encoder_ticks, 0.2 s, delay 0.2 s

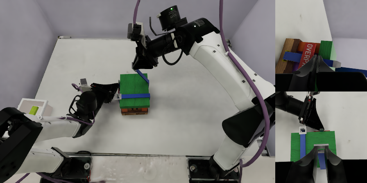R joints 30 111 114 -54 -48 -45, 346 19 268, -2 85 -52, 100 3 1, 14. L joints -30 89 18 55 -12 -83, 345 118 108, 93 -27 -26, 20 -24 95, 0. Camera 9 3 706, 45 1 -89, 2 -100 -1
2385,3312,3341,1432,1500,1539,14,1702,3066,2258,2674,1906,1108,0

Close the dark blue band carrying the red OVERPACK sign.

2416,3359,3386,1425,1539,1550,14,1702,3066,2258,2673,1906,1107,0
